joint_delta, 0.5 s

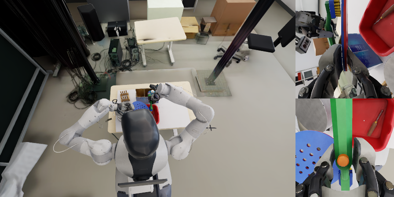R joints 50 -55 -46 -102 80 34 47, 415 -92 276, 12 42 -90, -4 -90 -43, 28. L joints 38 -26 -41 -122 101 -41 31, 345 54 313, 8 -89 -45, -30 41 -86, 7. Camera -118 -34 1294, 48 -3 -87, -7 -100 0

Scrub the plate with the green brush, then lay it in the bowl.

R508491484570471477600472 L500500500500500499500493
